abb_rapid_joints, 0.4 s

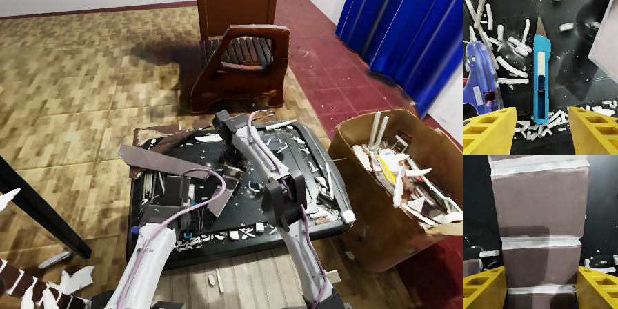R joints 25 144 144 -83 7 50, 470 -3 57, 16 -6 -99, -44 -90 -2, 59. L joints -8 67 49 -47 -2 -4, 264 163 82, 41 -3 -91, -7 -100 0, 48. Camera -59 43 785, 63 -4 -78, -6 -100 0
T_ROB_R: MoveAbsJ [24.5,143.9,143.9,-83.0,7.2,50.4], vmax, fine, tool0;
T_ROB_R: g_MoveTo 58.5;
T_ROB_L: MoveAbsJ [-8.1,66.9,48.6,-47.4,-1.8,-3.5], vmax, fine, tool0;
T_ROB_L: g_MoveTo 48.4;

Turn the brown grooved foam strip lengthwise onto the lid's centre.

T_ROB_R: MoveAbsJ [23.8,141.1,133.6,-76.8,3.9,28.0], vmax, fine, tool0;
T_ROB_R: g_MoveTo 54.0;
T_ROB_L: MoveAbsJ [-7.8,68.2,46.0,-43.4,-1.5,-3.2], vmax, fine, tool0;
T_ROB_L: g_MoveTo 48.3;
